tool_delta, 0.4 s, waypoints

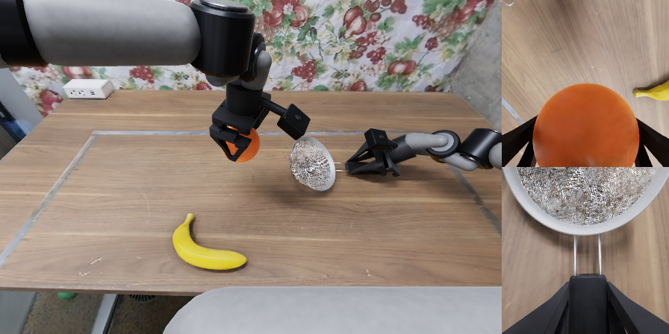R 263 462 446, -73 67 16, -6 -29 95, 30. L -22 309 362, -9 99 9, -39 5 -92, 70. Base. Camera 486, 0 72 69, 100 1 0

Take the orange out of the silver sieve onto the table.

R500500500500500500493 L375589513497503474489 B500500500
